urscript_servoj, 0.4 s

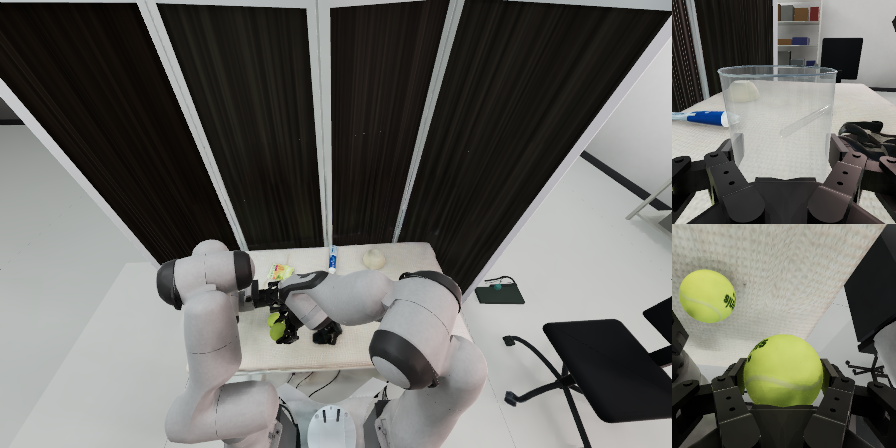R joints 48 5 2 -144 90 146 1, 269 185 137, -17 68 -72, -97 -25 -1, 60. L joints 5 35 15 -133 -85 87 123, 455 164 86, 21 -97 -12, -98 -21 0, 71. Camera -122 -7 1097, 71 -3 -71, -3 -100 1
servoj([0.8376, 0.0925, 0.0423, -2.5197, 1.5637, 2.5501, 0.0106]) # right
rq_move(74) # right
servoj([0.0882, 0.6103, 0.2658, -2.3220, -1.4856, 1.5193, 2.1458]) # left
rq_move(42) # left

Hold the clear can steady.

servoj([0.8159, 0.0111, 0.0311, -2.4827, 1.3861, 2.5751, 0.2625]) # right
rq_move(194) # right
servoj([0.0719, 0.5308, 0.2927, -2.3395, -1.4422, 1.5534, 2.0904]) # left
rq_move(162) # left
